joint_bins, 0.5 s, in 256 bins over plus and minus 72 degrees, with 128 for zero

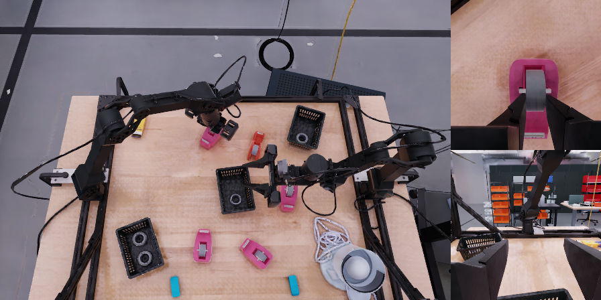R joints 1 97 29 70 1 0, -2 -27 190, 1 100 4, 100 -1 0, 50. L joints 27 124 100 -58 -5 -29, 216 70 71, 15 -10 -98, -56 -83 0, 18. Camera -302 61 1060, 40 -3 -92, -1 -100 3

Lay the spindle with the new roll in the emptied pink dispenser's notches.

128 128 128 128 128 128 150 128 128 126 130 128 128 0
